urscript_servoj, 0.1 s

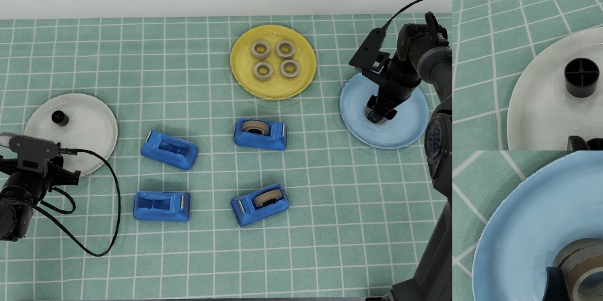R joints -6 123 -87 -2 59 -61, 403 -346 33, 0 0 -100, 80 -60 0, 51. L joints 6 97 -15 11 -43 9, 321 307 37, 81 1 -58, -15 -96 -23, 25. Camera -1 0 858, 35 -3 -93, -3 -100 3
servoj([-0.1017, 2.1473, -1.5237, -0.0279, 1.0353, -1.0682]) # right
rq_move(124) # right
servoj([0.1128, 1.6862, -0.2626, 0.1885, -0.7576, 0.1638]) # left
rq_move(191) # left

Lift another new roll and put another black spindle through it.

servoj([-0.1051, 2.1212, -1.5325, -0.0273, 1.0694, -1.0727]) # right
rq_move(142) # right
servoj([0.1167, 1.6044, -0.2749, 0.2168, -0.6564, 0.1310]) # left
rq_move(201) # left
